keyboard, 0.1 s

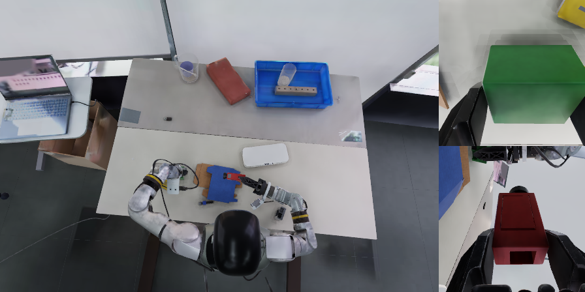R 101 964 193, -91 3 42, -9 -99 -13, 40. L -171 1062 239, 0 98 21, -100 -1 5, 58. Camera 1084, 1 95 32, 100 -1 0

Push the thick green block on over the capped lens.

R> x40 L> d1 f4 w1 x41
